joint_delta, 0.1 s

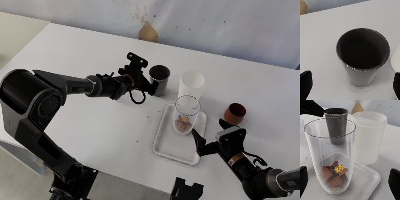R joints 43 93 -7 0 -66 3, 254 -88 131, 75 61 -25, 63 -78 -2, 99. L joints -17 89 -39 1 -13 1, 397 173 144, 80 -23 -55, -32 -95 -6, 99. Camera -125 1 727, 58 18 -80, 29 -96 0

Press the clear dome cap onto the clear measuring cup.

R537514468496490487501 L586422615494486510478
